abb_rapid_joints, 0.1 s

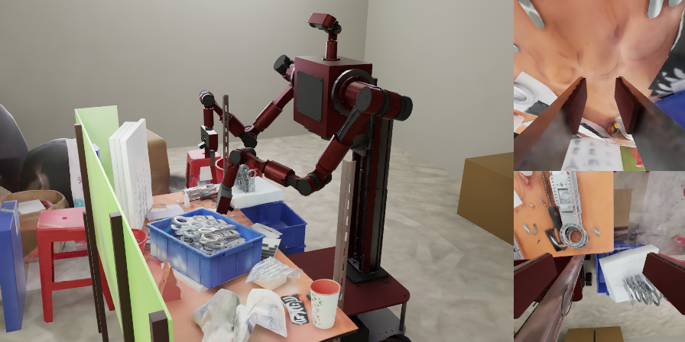R joints 127 -73 -84 -99 13 138 -6, 394 -433 166, 0 -2 -100, 0 -100 2, 92. L joints -105 -117 144 -69 12 86 139, 475 -28 39, 26 -12 -96, 30 95 -4, 30. Camera 940 1741 917, -32 -88 -34, -94 34 0
T_ROB_R: MoveAbsJ [127.4,-73.1,-83.9,-99.1,12.8,137.7,-5.7], vmax, fine, tool0;
T_ROB_R: g_MoveTo 91.8;
T_ROB_L: MoveAbsJ [-105.4,-117.3,144.4,-69.0,11.5,85.6,138.9], vmax, fine, tool0;
T_ROB_L: g_MoveTo 29.8;

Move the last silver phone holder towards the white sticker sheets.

T_ROB_L: MoveAbsJ [-109.5,-123.1,146.4,-57.0,10.5,79.7,141.2], vmax, fine, tool0;
T_ROB_L: g_MoveTo 29.0;
